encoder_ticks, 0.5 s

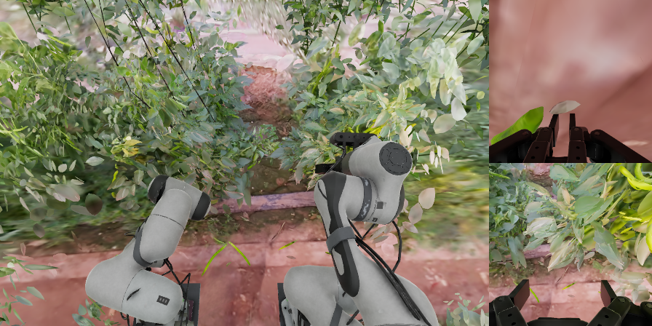R joints -5 -64 -8 -162 -1 125 -8, 344 -318 727, 45 2 -89, -3 -100 -4, 88. L joints -17 91 18 -123 -22 191 62, 214 486 16, -28 46 -85, -83 -55 -2, 17. Camera -126 -11 1509, 54 -2 -84, -1 -100 2
1995,1325,1960,206,2034,3469,1955,88,1849,3083,2257,649,1799,4217,2756,17

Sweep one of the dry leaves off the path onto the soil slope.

1995,1325,1960,206,2034,3469,1955,88,1838,3061,2247,645,1799,4194,2754,17
